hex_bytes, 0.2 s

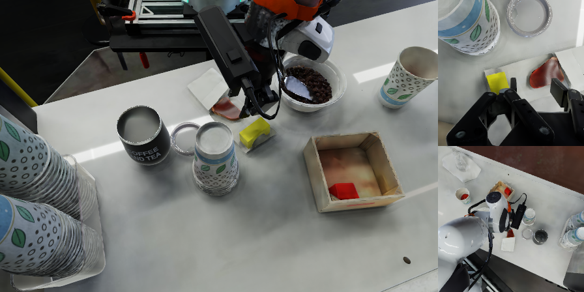R 33 451 326, -24 97 -7, -38 -3 92, 47. Camera 532, -1 89 46, 100 2 0

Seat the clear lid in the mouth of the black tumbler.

8EF8C28638417D59A7000
